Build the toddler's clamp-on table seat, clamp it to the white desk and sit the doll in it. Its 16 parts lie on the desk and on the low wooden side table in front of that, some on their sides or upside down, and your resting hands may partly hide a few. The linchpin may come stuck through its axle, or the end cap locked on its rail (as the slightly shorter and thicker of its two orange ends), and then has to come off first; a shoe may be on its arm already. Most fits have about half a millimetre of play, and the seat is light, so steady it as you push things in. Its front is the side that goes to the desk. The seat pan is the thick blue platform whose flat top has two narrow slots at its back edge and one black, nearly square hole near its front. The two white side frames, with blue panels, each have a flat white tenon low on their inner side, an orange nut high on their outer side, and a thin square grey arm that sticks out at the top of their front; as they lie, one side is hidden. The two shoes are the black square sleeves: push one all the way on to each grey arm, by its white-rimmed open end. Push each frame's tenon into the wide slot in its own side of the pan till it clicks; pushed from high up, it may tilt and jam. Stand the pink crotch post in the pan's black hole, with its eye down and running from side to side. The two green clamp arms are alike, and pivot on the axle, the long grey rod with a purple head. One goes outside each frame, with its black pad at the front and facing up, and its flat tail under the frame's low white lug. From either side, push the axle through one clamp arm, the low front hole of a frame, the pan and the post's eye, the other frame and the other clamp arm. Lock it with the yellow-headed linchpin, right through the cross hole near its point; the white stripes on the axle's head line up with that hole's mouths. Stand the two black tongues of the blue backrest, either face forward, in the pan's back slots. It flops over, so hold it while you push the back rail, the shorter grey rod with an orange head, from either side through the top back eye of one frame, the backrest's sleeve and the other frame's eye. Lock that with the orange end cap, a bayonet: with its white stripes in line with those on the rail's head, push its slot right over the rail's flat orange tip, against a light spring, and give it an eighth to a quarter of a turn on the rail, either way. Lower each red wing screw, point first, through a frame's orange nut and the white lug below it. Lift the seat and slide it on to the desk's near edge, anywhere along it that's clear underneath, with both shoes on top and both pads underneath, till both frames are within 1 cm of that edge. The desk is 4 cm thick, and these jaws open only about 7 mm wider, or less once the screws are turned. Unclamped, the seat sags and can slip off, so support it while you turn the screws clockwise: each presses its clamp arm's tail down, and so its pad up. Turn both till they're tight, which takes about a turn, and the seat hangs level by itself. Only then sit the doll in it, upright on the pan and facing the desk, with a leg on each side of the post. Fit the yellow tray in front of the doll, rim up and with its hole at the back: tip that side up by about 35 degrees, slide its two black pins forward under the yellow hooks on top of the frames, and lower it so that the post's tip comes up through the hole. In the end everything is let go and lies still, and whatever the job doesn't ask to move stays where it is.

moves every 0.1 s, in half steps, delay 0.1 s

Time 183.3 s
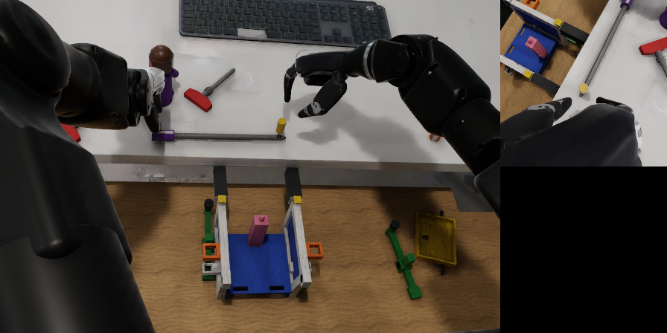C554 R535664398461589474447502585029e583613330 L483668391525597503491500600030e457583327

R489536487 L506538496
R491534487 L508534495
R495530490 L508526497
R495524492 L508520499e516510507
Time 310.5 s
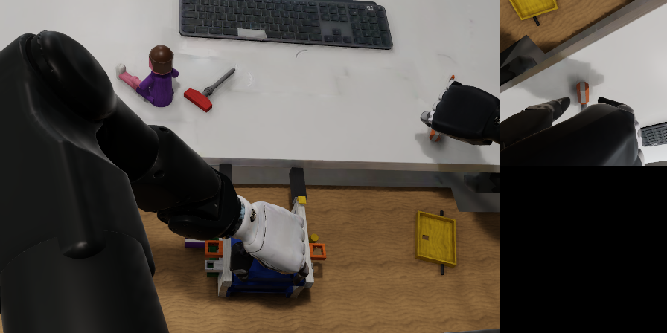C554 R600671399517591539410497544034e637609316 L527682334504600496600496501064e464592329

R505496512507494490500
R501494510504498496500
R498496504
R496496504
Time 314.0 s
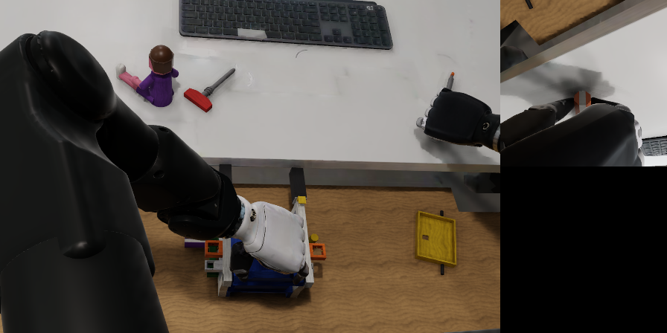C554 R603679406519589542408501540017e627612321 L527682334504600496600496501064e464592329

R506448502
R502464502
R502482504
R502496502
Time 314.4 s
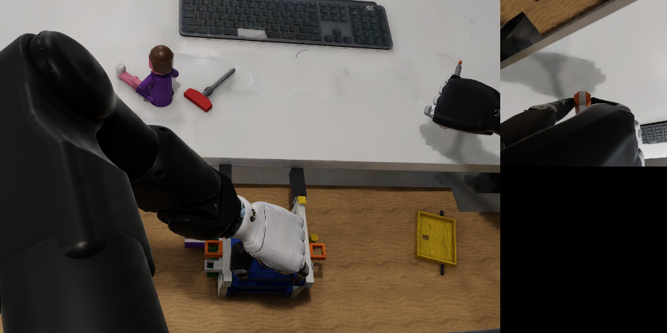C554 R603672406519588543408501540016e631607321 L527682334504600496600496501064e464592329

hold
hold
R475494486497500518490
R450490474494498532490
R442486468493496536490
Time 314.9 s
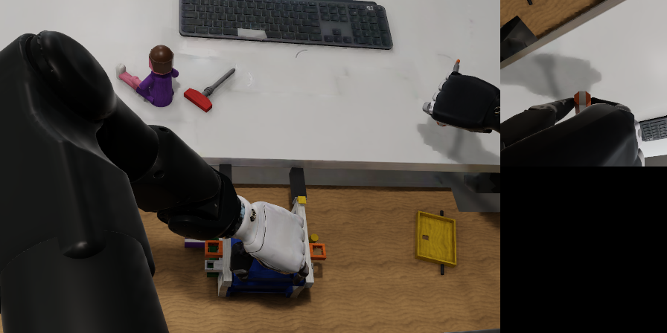C554 R600670405513590542409494541016e632607321 L527682334504600496600496501064e464592329

R445488462491494537490
R447482460491494537490
R451478460491496537490
R453476460491494537490
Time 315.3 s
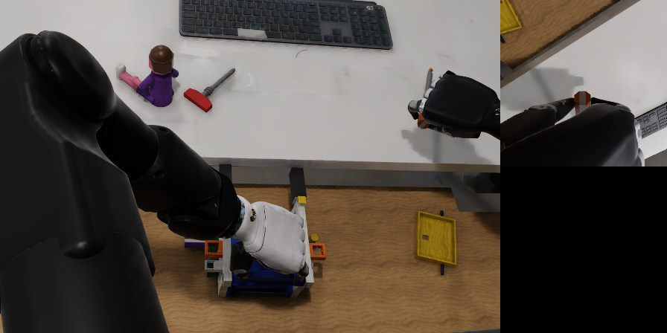C554 R588666399487592537412472539016e635608318 L527682334504600496600496501064e464592329

R455476459491494535490e517498487
R457470459491496535490e519496487
R459468459492496533490
R463462463491498535490
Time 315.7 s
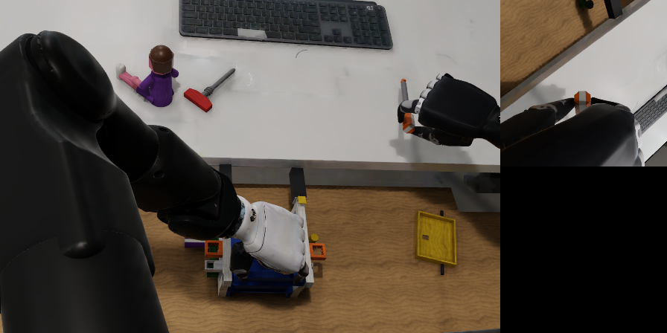C554 R578660391462588530421453538016e639608315 L527682334504600496600496501064e464592329

R467464459489496537490
R471462460487496537490
R473462460487498535490
R475458460487498535490
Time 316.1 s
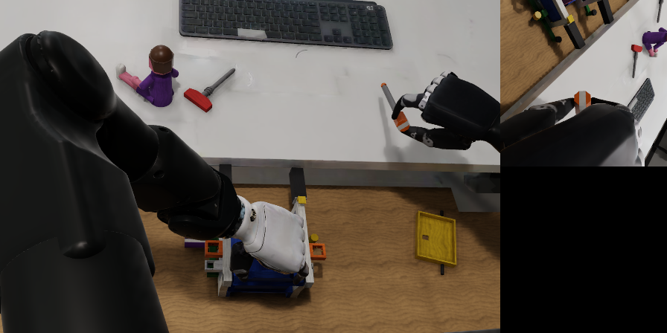C554 R570651384440577523435437542016e642610312 L527682334504600496600496501064e464592329

R479458460487498535490
R485460463485498535490e515500485
R487460463485498535490e515500485
R490462465486498533490
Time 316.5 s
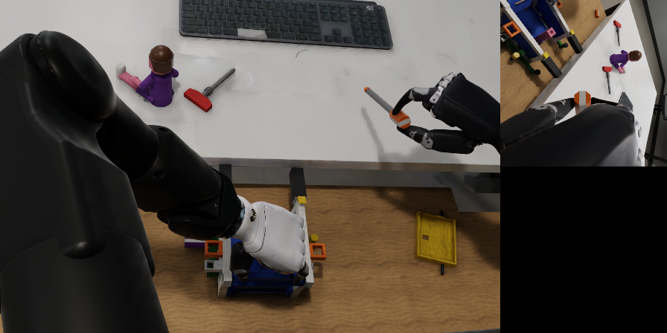C554 R566642377422561516452426548016e644611309 L527682334504600496600496501064e464592329

R492462465484498533490
R498462470484500533490
R500462470484502533490
R504466472482502533490
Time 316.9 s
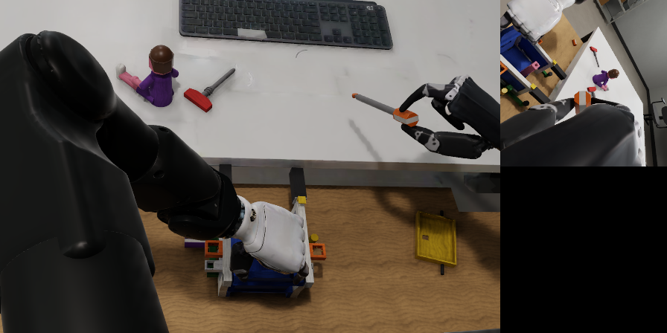C554 R564634371410542509470423557016e647612306 L527682334504600496600496501064e464592329

R506468472480500533490
R510472477480500533490
R512472479480502531490e512528469
R515476481478504530490e511534465
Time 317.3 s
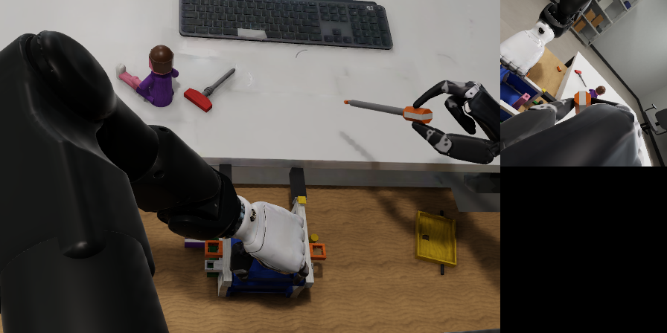C554 R565626367402521505488427568016e649614302 L527682334504600496600496501064e464592329

R517482481476502530490
R517490483476502528490
R515490483476502528490
R519492487476502528490e505540460
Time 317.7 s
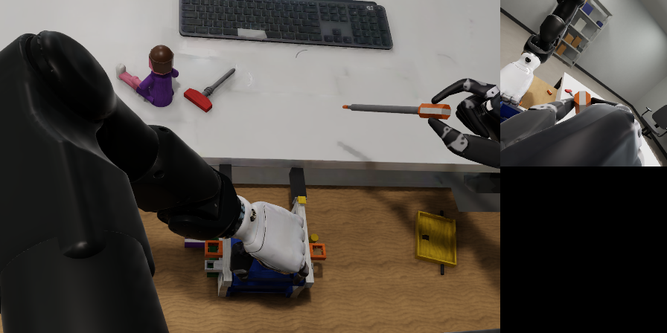C554 R568622364400500506504439579016e651619297 L527682334504600496600496501064e464592329

R523494490476502526490e503546456
R525502492472504528490
R523510492470504526490
R523510494472504524490e499536460
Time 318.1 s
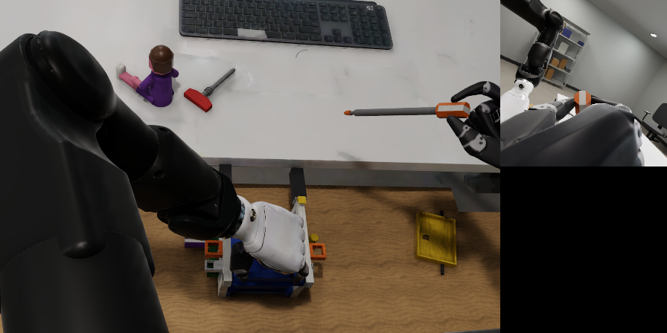C554 R572619363402481509517456588016e652624291 L527682334504600496600496501064e464592329

R523512494472504524490e495542456
R525518494470506528490
R523524494470504524490
R522526496470504522490
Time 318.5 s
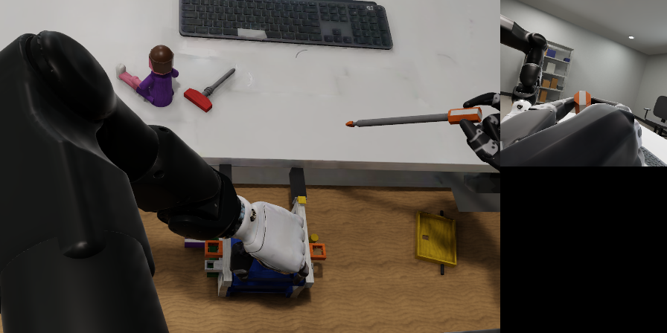C554 R577621363407467518526479594016e652630284 L527682334504600496600496501064e464592329

R524526498470504522490e491538457
R522532498470504520490e485546453
R524534496468506524490
R521540493466506522490
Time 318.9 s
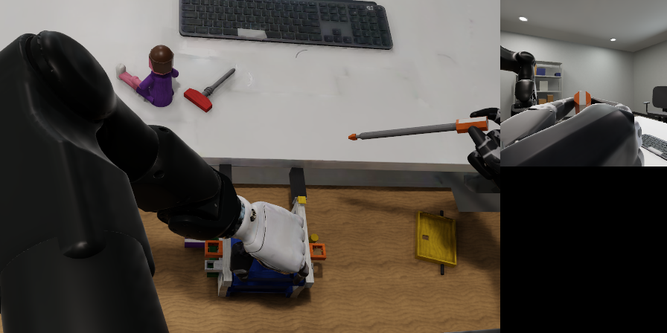C554 R582626363414458528530503595016e651635278 L527682334504600496600496501064e464592329

R521540493468506520490
R520544495468506520490e492522467
R521548493467506518490e492522467
R519552491466506520490
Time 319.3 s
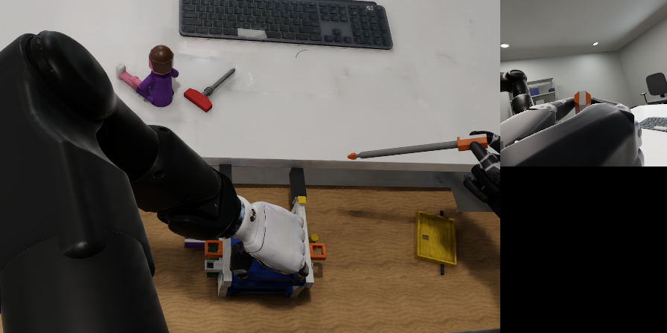C554 R586634363422453541530529591016e651637273 L527682334504600496600496501064e464592329

R519554491467506518490
R517558491467506516490
R517560489467506516490
R513562485465506515490
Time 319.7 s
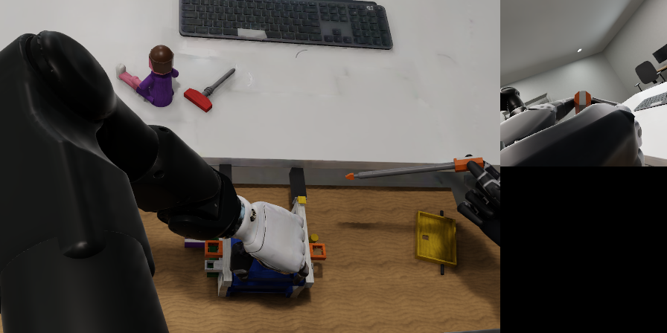C554 R589644361430454554527553580016e650639269 L527682334504600496600496501064e464592329

R511562483465506515490
R510562479465504513490
R508564476465504513490
R508566475465504513490
